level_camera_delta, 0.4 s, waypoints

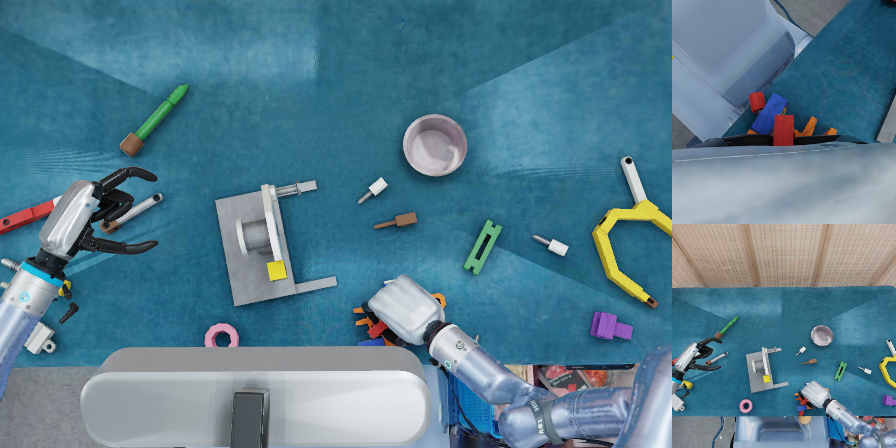R 73 1098 10, -41 83 -38, -66 2 75, 14, tips -14 96 109, -32 105 138, -35 76 91, -47 74 74, -61 70 60. L -254 882 163, 98 17 3, 1 -27 96, 80, tips 14 79 137, 30 142 150, 31 83 91, 43 84 73, 56 79 58. Camera 1152, 0 99 16, 100 0 0

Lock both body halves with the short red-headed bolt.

R500500495498535502486t500500500i500500500 L500500500500500500504t500501499i500500500
